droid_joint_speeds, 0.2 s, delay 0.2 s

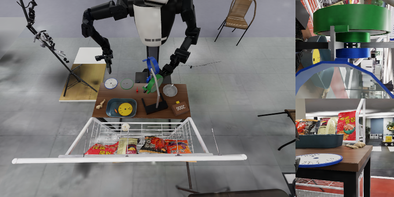R joints -5 -79 98 -99 -171 -22 88, 193 -433 58, 98 15 -13, -13 -3 -99, 26. L joints 20 28 -21 -122 15 5 -16, 387 21 168, 69 -71 -14, -72 -70 0, 11. Camera 955 -73 953, -46 1 -89, 3 100 0

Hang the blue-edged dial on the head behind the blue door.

[0.26, 0.43, -0.57, 0.64, 0.21, 0.24, -0.07, 0.72, 0.00, 0.00, 0.00, 0.00, 0.00, 0.00, 0.00, 1.00]
